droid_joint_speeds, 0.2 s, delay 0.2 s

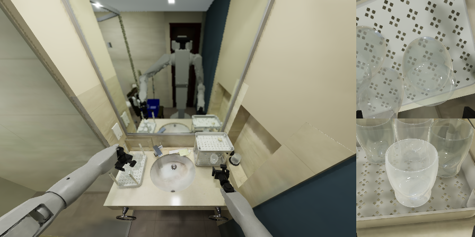R joints 6 -16 13 75 -22 1 -13, 574 -284 107, 91 -8 -40, -10 -100 -1, 84. L joints 27 54 -46 -72 -31 -8 69, 552 479 191, 0 0 -100, -95 31 0, 75. Torso joints -47. Base. Camera 153 61 983, 79 1 -61, 0 -100 0

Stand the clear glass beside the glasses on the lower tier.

[-0.01, 0.00, 0.00, 0.01, -0.01, 0.00, 0.00, 0.06, -0.02, 0.00, 0.00, 0.02, 0.00, 0.00, -0.06, 0.16, 0.000, 0.000, 0.000, 0.00]
